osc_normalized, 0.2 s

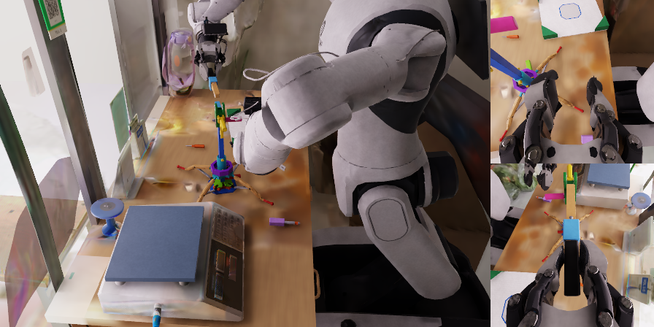R 432 -175 302, -19 84 -50, 97 24 4, 20. L 265 32 198, -2 -87 -49, -100 1 2, 37. Camera 245 1013 825, 6 -81 -58, -100 -7 0

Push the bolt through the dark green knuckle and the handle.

[-0.022, 0.085, -0.063, 0.001, 0.002, 0.005, 0.95, 0.000, 0.000, 0.000, 0.000, 0.000, 0.000, 0.39]
